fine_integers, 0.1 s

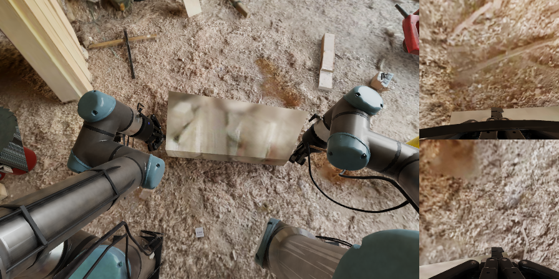R 332 -238 48, -15 22 -96, -82 51 24, 0. L 400 212 50, 16 -31 -94, 98 15 11, 0. Camera 95 31 764, 39 2 -92, 3 -100 -1
33179,-23840,4814,14782,-27132,-4173,36,40001,21194,4955,18448,21130,-1929,0

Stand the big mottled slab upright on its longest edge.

33791,-23750,6568,14426,-26457,-4878,5,40630,20814,7049,18690,21678,-2654,31
